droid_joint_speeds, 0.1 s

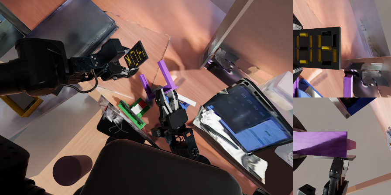R joints -5 -31 75 -90 136 55 7, 323 20 181, 76 58 29, -64 59 49, 34. L joints -22 75 -48 -136 61 34 11, 388 160 186, 58 -51 -63, -73 -67 -13, 62. Camera 154 28 853, 19 6 -98, 31 -95 0

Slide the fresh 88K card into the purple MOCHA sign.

[0.01, 0.00, -0.01, 0.00, 0.00, 0.00, 0.00, 1.00, 0.00, -0.04, 0.02, 0.01, -0.01, 0.02, 0.00, 0.80]
